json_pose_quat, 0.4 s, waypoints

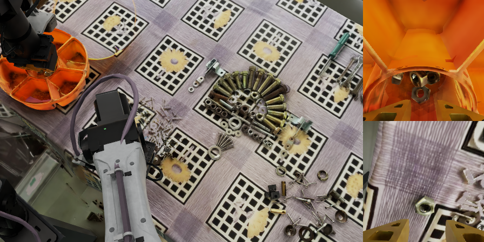R 228 87 41, 3 4 -100, 93 36 4, 27. L 281 408 65, 0 -1 -100, 53 -85 1, 19. Camera 154 -91 749, 29 23 -93, 61 -79 0
{"right": {"position": [0.228, 0.087, 0.041], "rotation": [0.003, 0.566, 0.824, 0.024], "gripper": 0.027}, "left": {"position": [0.281, 0.408, 0.065], "rotation": [0.004, 0.961, 0.278, -0.002], "gripper": 0.019}}

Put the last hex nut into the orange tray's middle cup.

{"right": {"position": [0.265, 0.060, 0.079], "rotation": [0.010, 0.605, 0.794, 0.054], "gripper": 0.070}, "left": {"position": [0.276, 0.403, 0.122], "rotation": [-0.016, 0.958, 0.277, 0.068], "gripper": 0.028}}
